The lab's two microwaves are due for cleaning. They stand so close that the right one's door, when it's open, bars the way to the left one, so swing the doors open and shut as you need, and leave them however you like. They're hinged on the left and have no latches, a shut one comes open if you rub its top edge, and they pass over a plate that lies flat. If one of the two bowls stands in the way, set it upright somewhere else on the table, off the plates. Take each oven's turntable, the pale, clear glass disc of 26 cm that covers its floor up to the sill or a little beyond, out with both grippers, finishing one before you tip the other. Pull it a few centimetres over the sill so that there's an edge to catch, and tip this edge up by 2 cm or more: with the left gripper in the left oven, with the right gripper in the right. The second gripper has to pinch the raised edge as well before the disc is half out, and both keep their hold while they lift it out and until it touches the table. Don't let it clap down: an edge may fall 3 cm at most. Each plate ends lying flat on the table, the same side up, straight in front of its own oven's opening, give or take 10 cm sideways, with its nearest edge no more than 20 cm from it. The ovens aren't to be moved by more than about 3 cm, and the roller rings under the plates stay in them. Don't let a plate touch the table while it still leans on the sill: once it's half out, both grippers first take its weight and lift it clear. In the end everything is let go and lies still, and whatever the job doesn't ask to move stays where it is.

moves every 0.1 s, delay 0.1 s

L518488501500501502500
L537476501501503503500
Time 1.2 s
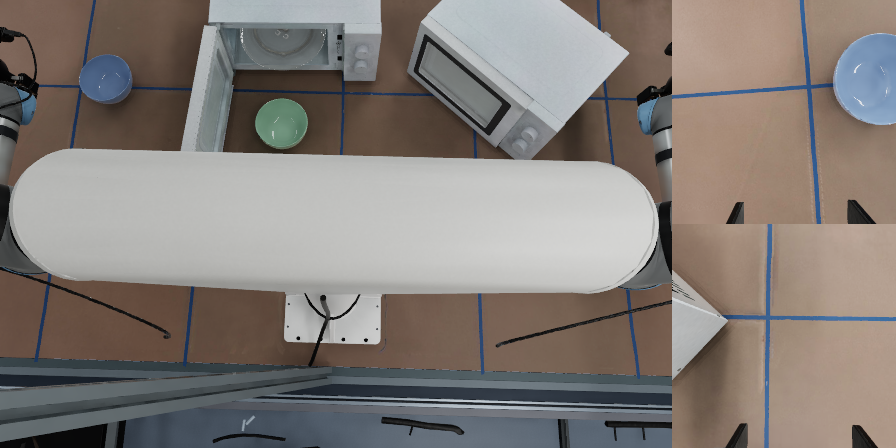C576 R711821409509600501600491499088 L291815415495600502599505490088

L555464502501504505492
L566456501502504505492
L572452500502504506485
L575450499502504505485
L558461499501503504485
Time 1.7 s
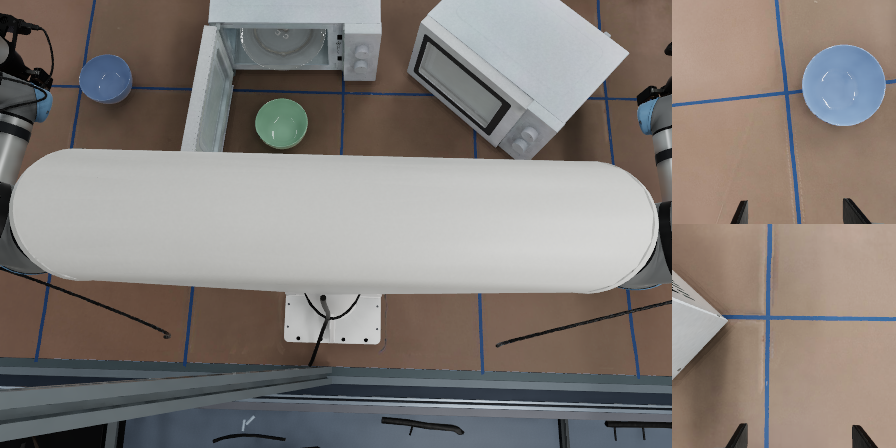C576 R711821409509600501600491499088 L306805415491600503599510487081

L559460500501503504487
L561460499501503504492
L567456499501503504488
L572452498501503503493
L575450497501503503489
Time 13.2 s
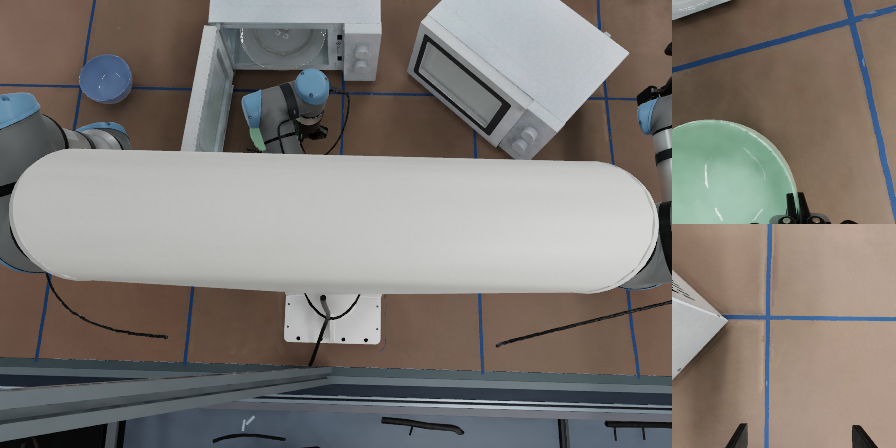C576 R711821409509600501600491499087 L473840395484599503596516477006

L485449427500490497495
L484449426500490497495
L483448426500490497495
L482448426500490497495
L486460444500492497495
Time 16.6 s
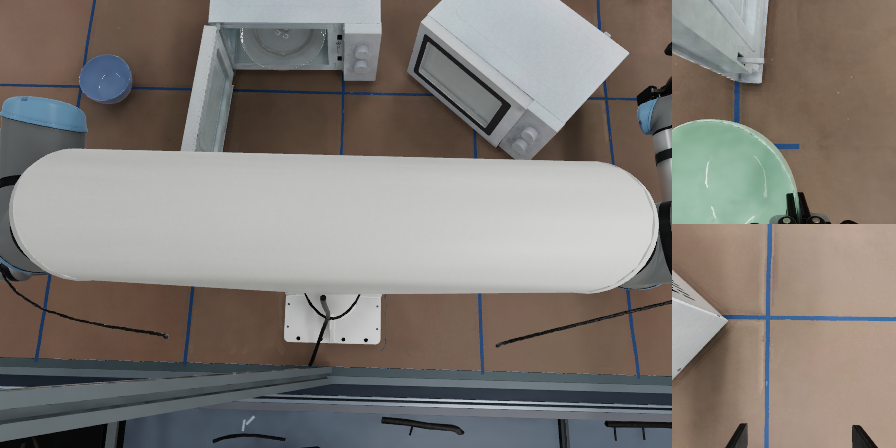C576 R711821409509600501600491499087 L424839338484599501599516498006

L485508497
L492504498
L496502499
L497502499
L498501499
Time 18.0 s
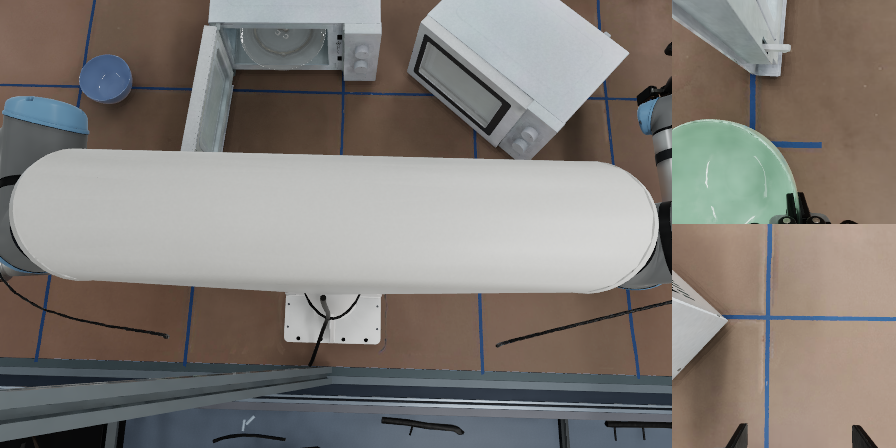C576 R711821409509600501600491499087 L418843337482598501598518498006

L501509500
L501508500
L501508500
L501507500
L501507501
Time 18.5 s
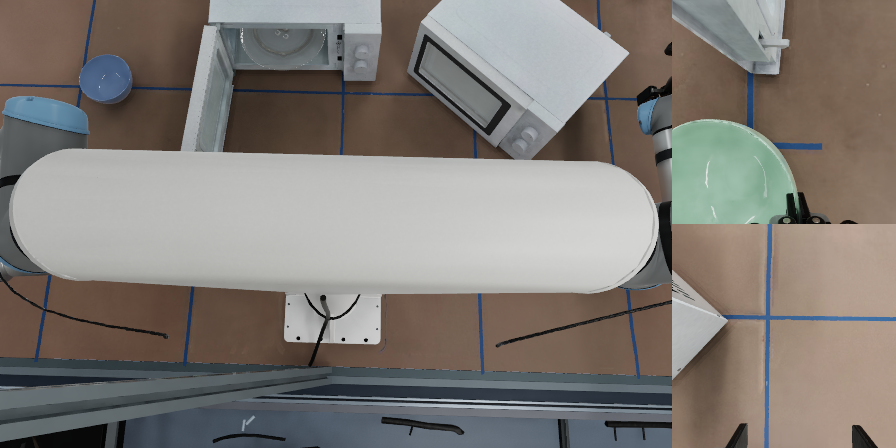C576 R711821409509600501600491499087 L418845337482598501598518498006

L502506501
L502505501
L502504500
L501504500
L501504500
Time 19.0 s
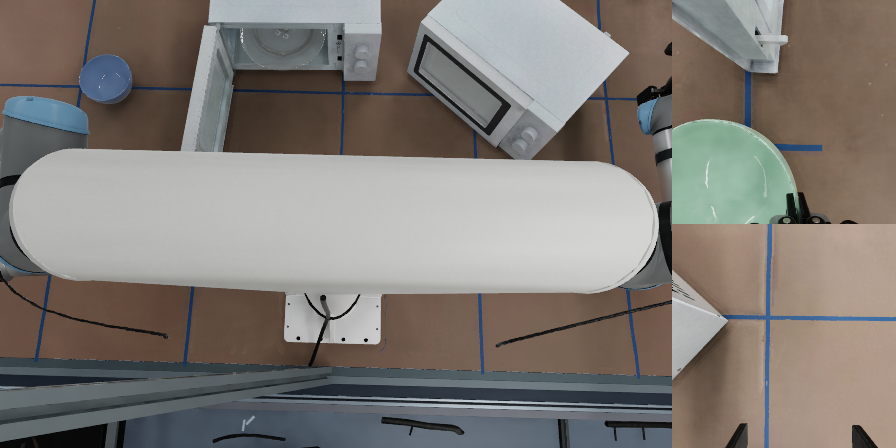C576 R711821409509600501600491499087 L418847337482598501598518498006

L501504500
L501504500
L501504500
L501504500
L501504500
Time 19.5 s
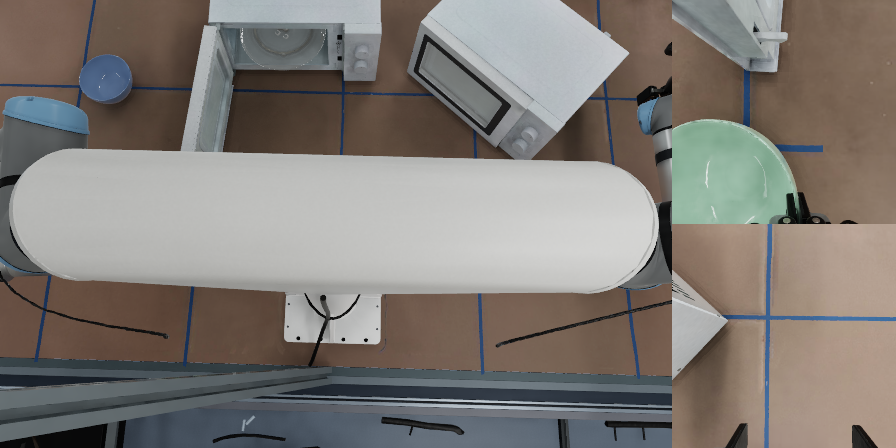C576 R711821409509600501600491499087 L418848337482598501598518498006

L501504500
L502504500
L502503500500500500535
L502502500500500500535
L501501500500500500535
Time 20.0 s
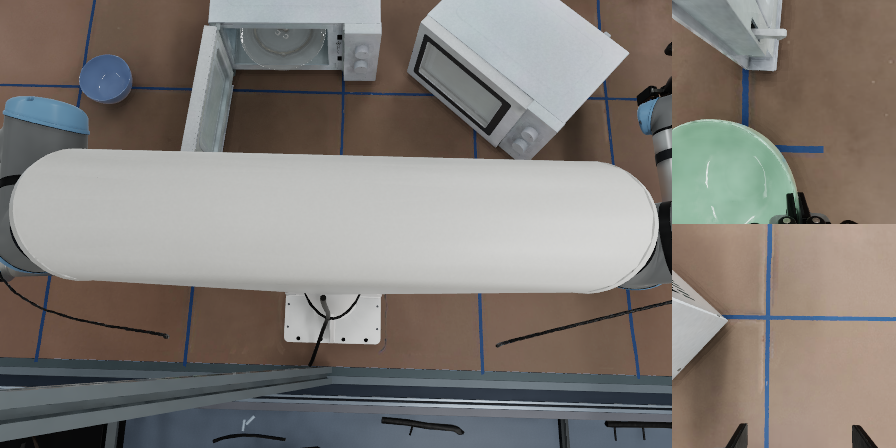C576 R711821409509600501600491499087 L418849337482598501598518498006

L501500500500500500535
L501500500500500500523
L501500500500500500508
hold
hold
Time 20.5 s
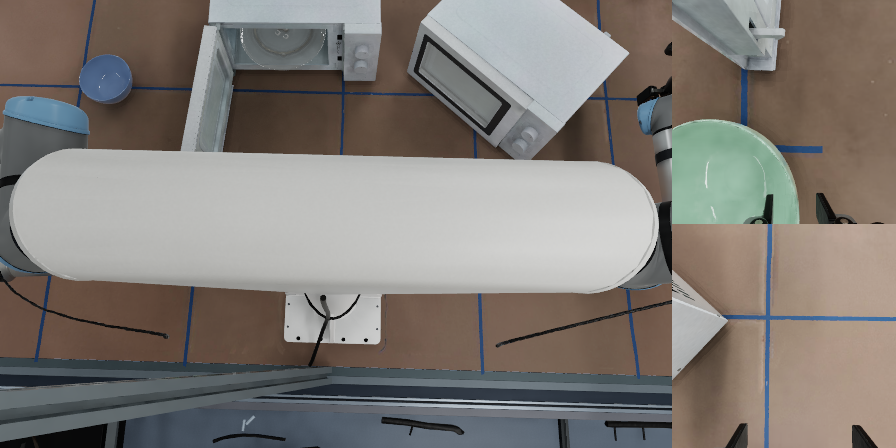C576 R711821409509600501600491499087 L419850337482598501598518498041

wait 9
R500482500 L503483500
R500465500 L506465500
R485456499504504503500 L515456510505495499500
R470453499508508506500 L524453519509489497500
R456455497511511509493 L531455529514483497500
R447458495513513511493 L535457535517478496500
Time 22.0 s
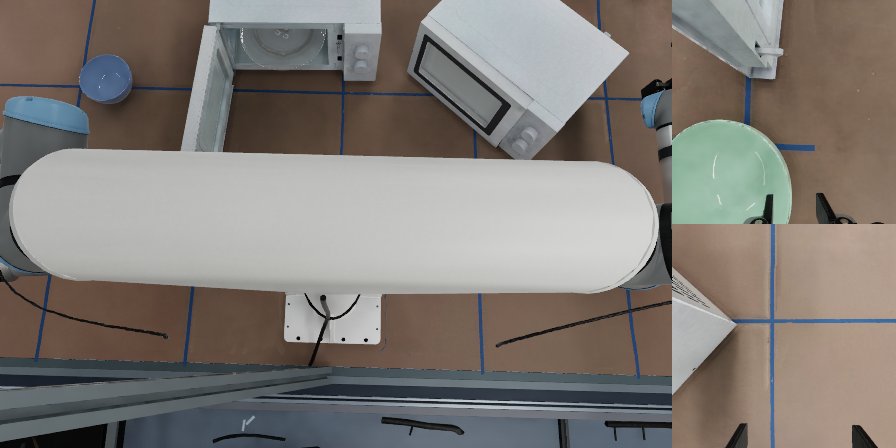C576 R708812409507600503600493496087 L422841338483598503598517502041

R442459494514514512485 L537457538518476496505
R438459494514514513485 L537457540519475496505
R436458493514514514481 L537456541519474496508
R435457493514513514483 L536456541519474496508
R433456493514513514479 L535455542519473496508
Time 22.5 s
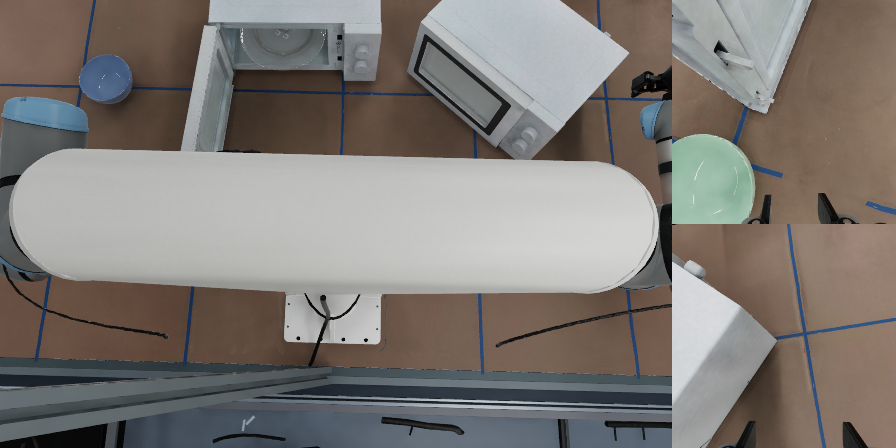C576 R691800408496598517598507482074 L433829349484597517595511528045

R431455492513512514482 L534454542518473496507
R429454492513511515478 L533452542518472496508
R428453491513510515481 L532451543517472496507
R427452491512509515484 L531450543517472496505
R426451490512508515488 L530449543516472496500
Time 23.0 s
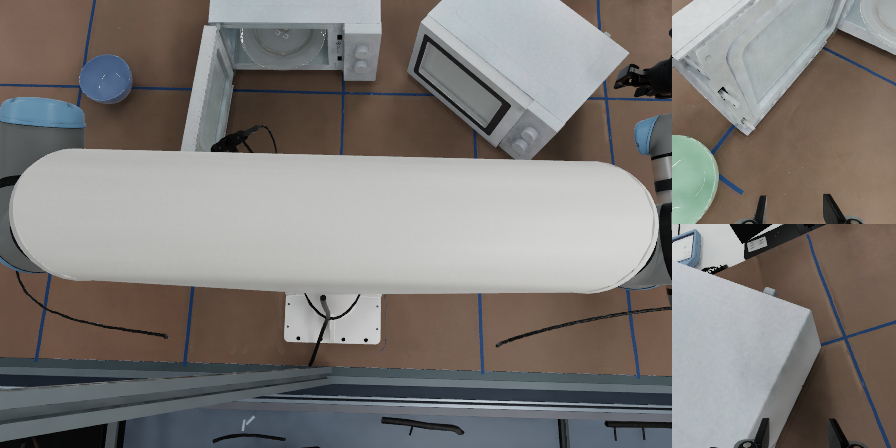C576 R668785407485593534592526471048 L444814362481593531582497557055

R424450489512507516493 L528449543515471497500
R423449489511506516500 L527447544514471497500
R441460491508504512500 L520459534511478498500
R459472494506503508500 L513471523507485498500
R476484496503502505500 L507483514504491499500
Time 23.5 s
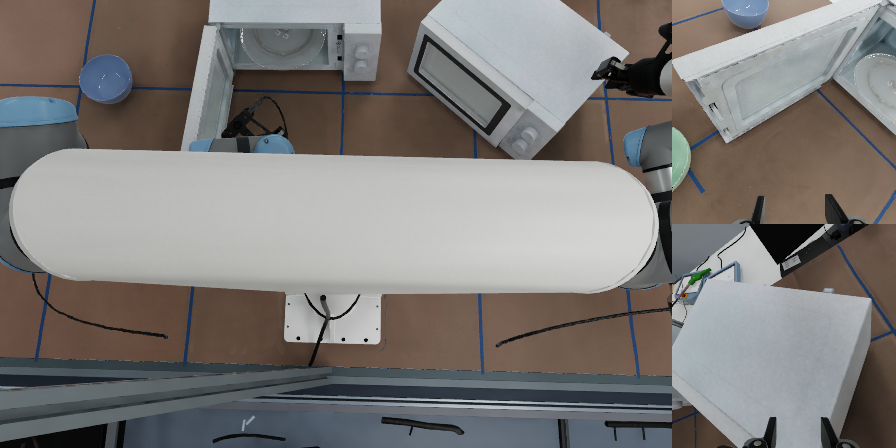C576 R649772405475586544586541469042 L452801372475589537565487575056

R488492498502501502500 L503491507502495499500
R494496499 L501495504
R497498499 L500498502
hold
hold
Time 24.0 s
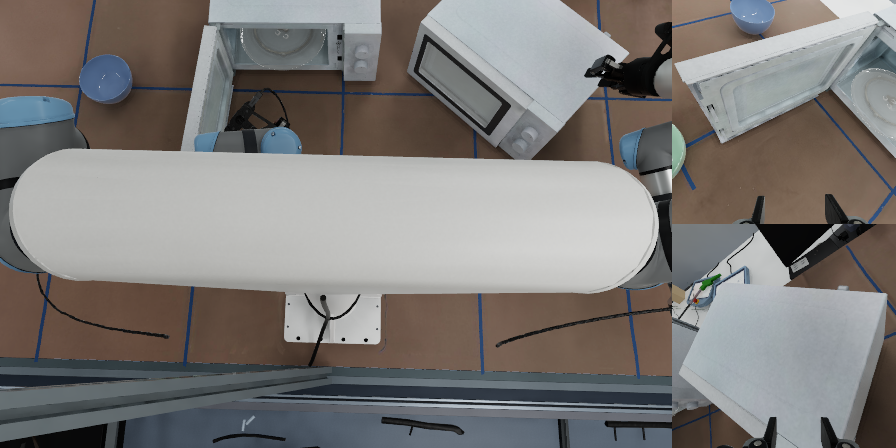C576 R644769404473584547584544469042 L453798375474589538560484578056

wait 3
L502503503501499500500
L509510512504495499500
L517521526508489496500
L526534543513482494500
L533547561518475490500
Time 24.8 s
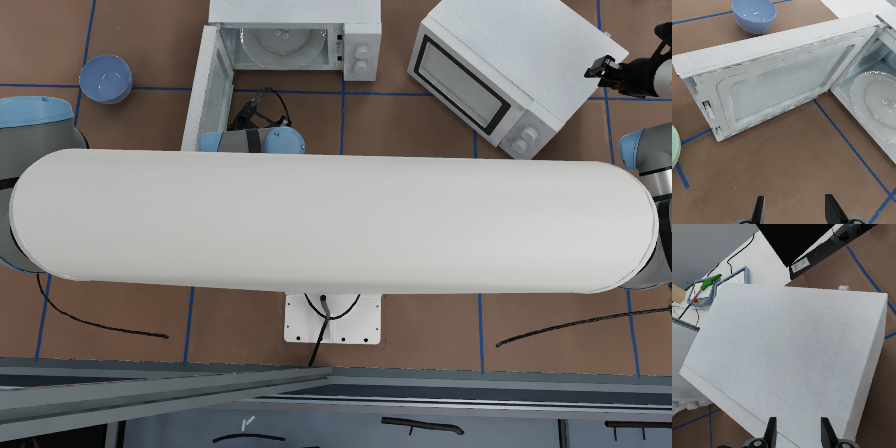C576 R644769404473584547584544469042 L455800377473588540557481580056

L535561578522469487500
L532572592526465485500
L524580603529462482500
L515563582523470486500
L506566587524470485500
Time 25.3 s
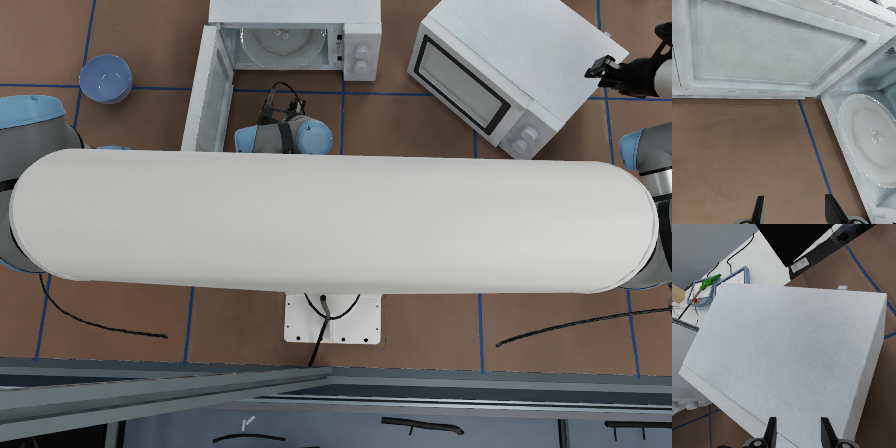C576 R644769404473584547584544469042 L465819400471582550525456586056

L496567589524470484500
L487570595526469482500
L479569595527469481500
L473562588526472482500
L472551574522477484500
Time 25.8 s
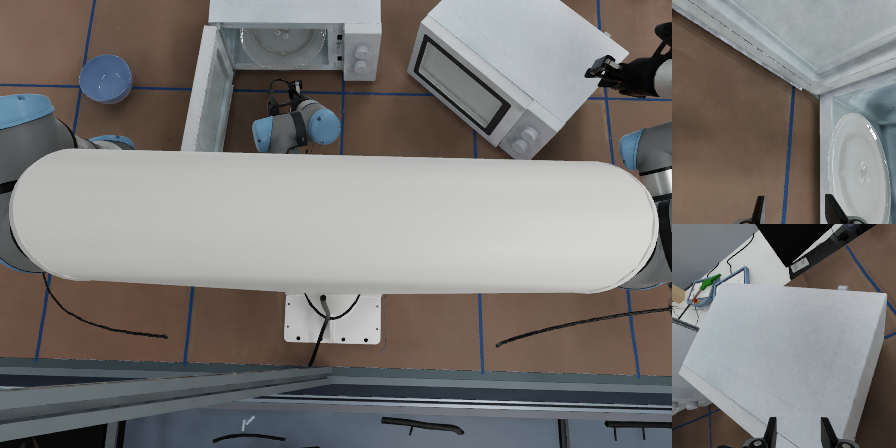C576 R644769404473584547584544469042 L464841430466572560486433573056

L476537556517483488500
L483523536511489492500
L490513521507493496500
L495506511503496498500
L499502506
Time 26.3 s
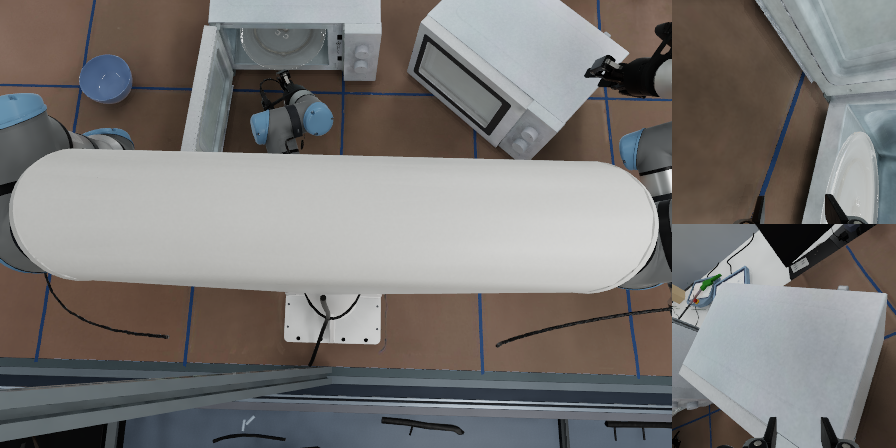C576 R644769404473584547584544469042 L459851443464567565469426560056

L500500503
L501500502
hold
hold
hold
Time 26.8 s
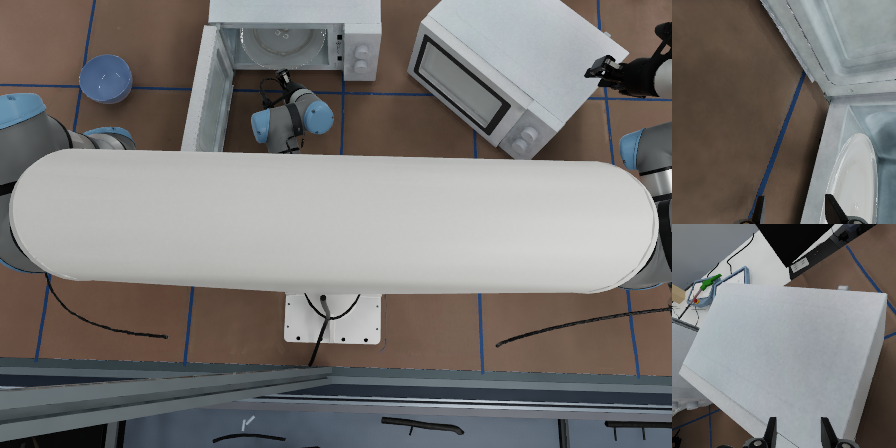C576 R644769404473584547584544469042 L459851444464567565468426559056

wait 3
L500500505
L499501509
L499502513
L499502513
L499502513
L499502513
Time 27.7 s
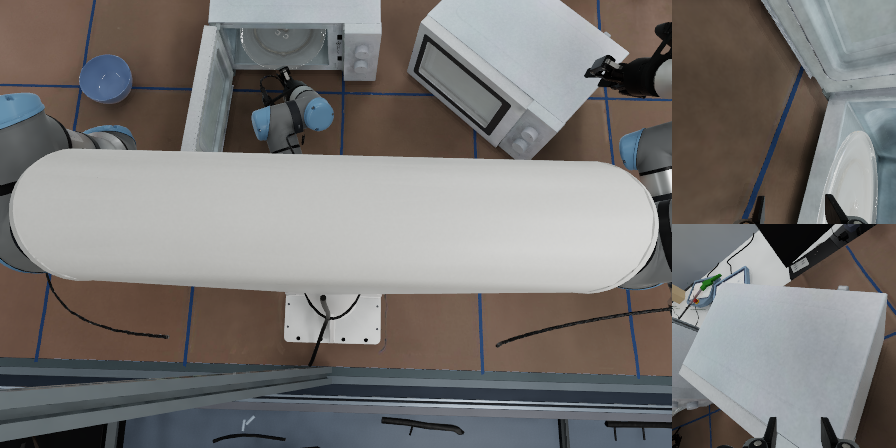C576 R644769404473584547584544469042 L459851447464567565468426559056

L499502513
L499502513
L500502512
L500501509
L500501508
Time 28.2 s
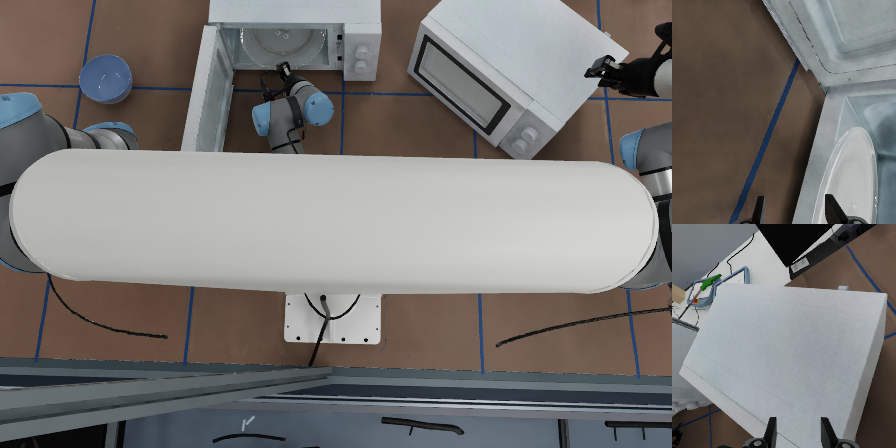C576 R644769404473584547584544469042 L459852450464567565468426559056

L500501508
L499501508
L499501508
L499501507
L499501506
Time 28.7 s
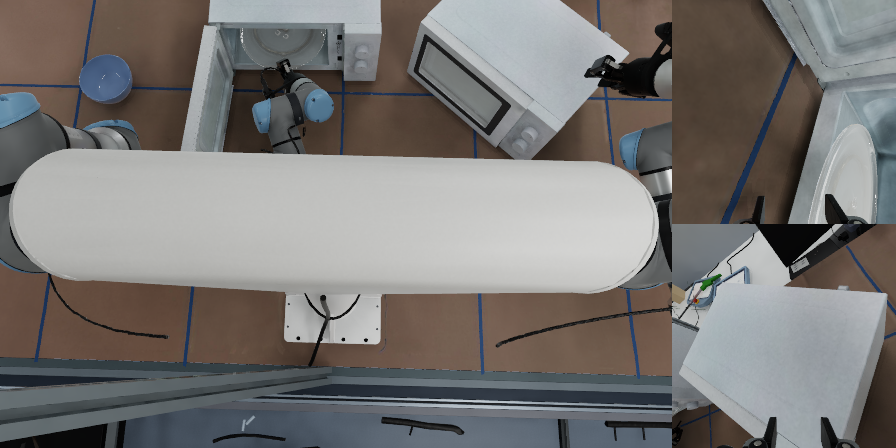C576 R644769404473584547584544469042 L459852452464567565468426559056

L500501506
L500501505
L500501505
L500501505
L500501505
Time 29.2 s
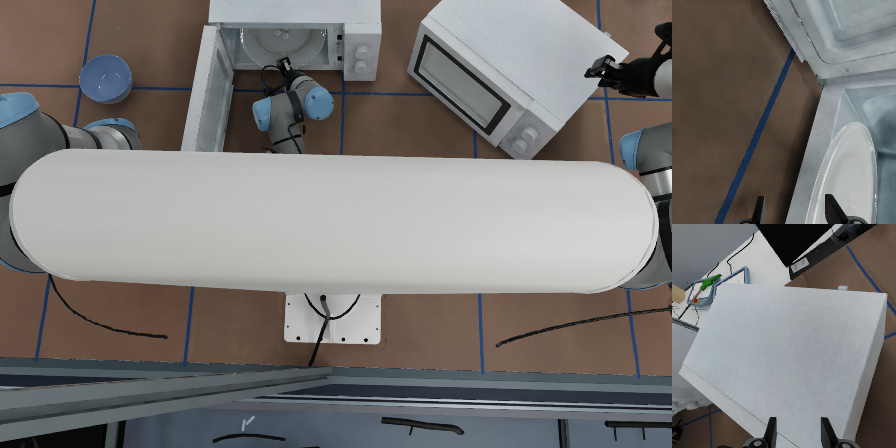C576 R644769404473584547584544469042 L459852454464567565468426559056

L499501503
L499502502
L499503500
L500503500
L500504499
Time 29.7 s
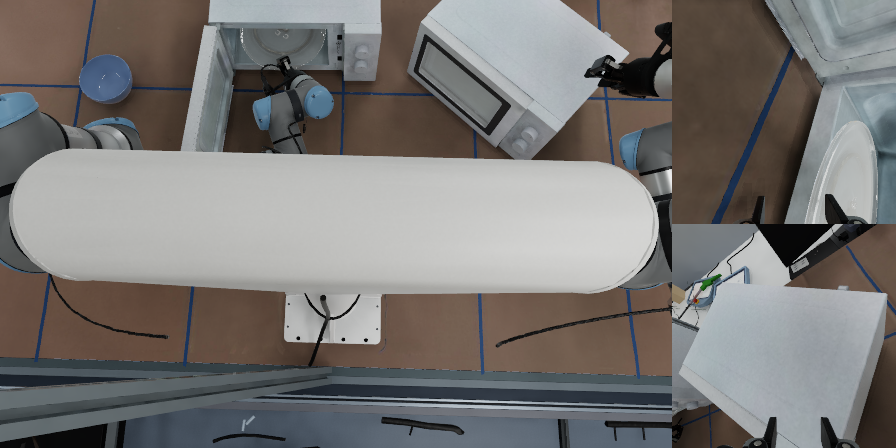C576 R644769404473584547584544469042 L459853455464567565468426559056

L500504499
L500504498
L501503498
L501503498
L501502498
L501502498
L501502498
L501502498
L501502498
L501502498
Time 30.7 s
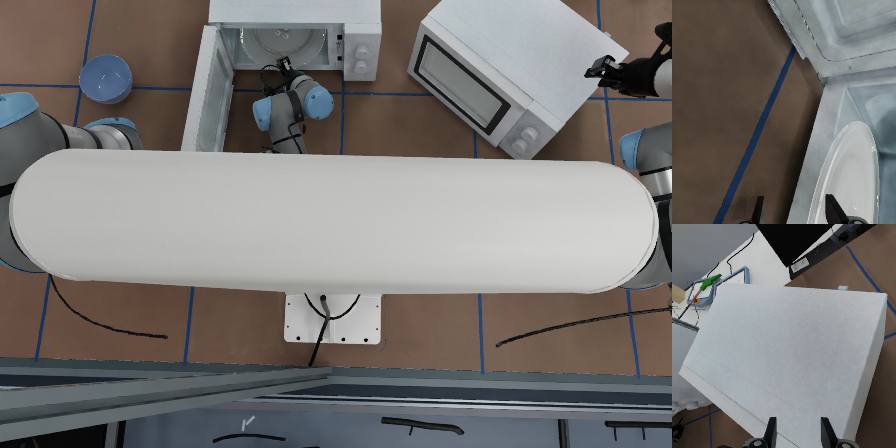C576 R644769404473584547584544469042 L459853455464567565468426559056

L500502497
L500502497
L500502492
L500502487
L499502485
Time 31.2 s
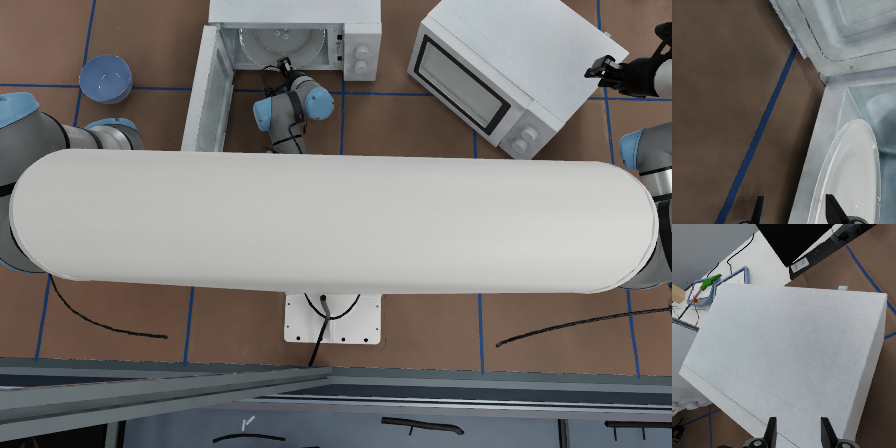C576 R644769404473584547584544469042 L459854454464567565468426559056

L499502483
L499502483
L499502484
L499502485
L498502486
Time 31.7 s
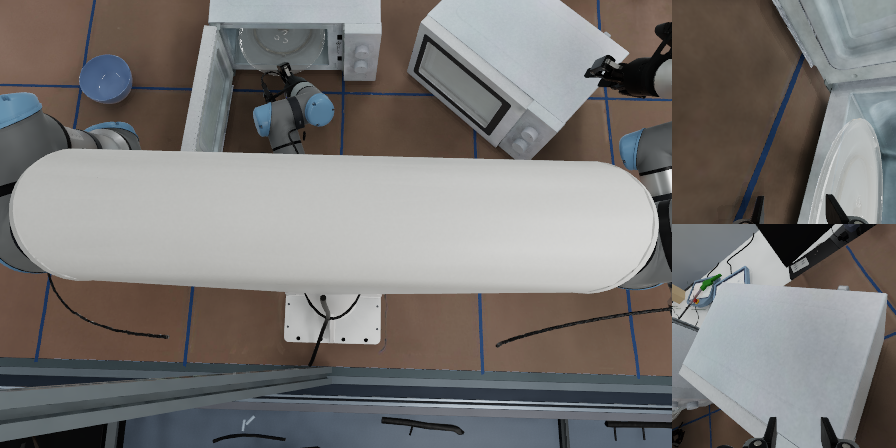C576 R644769404473584547584544469042 L459854450464567565468426559056

L498502487
L498502488
L498502489
L498502490
L499502490
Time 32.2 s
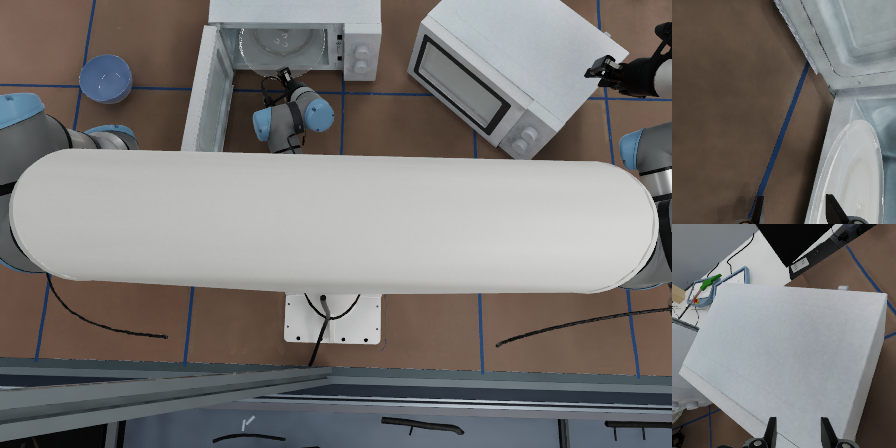C576 R644769404473584547584544469042 L459854447464567565468426559056

L499502492
L499495494
L498488496
L498488497
L498490499
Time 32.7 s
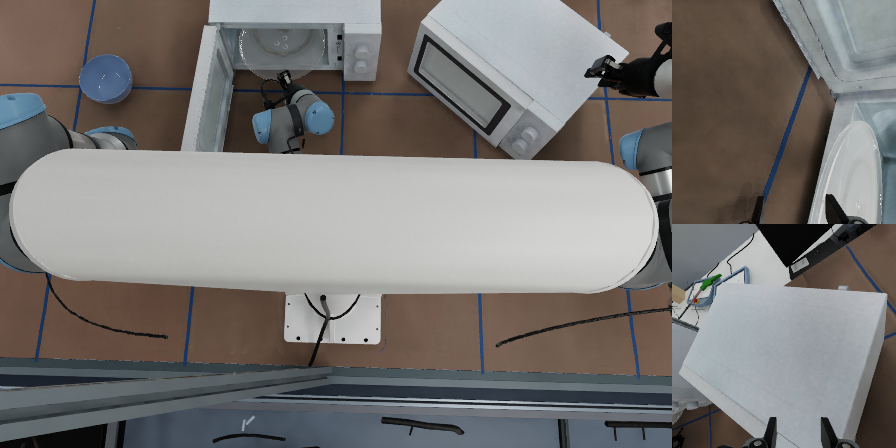C576 R644769404473584547584544469042 L459853444464567565468426559056

L498493500
L498495501
L498497501
L498497502
L498498502
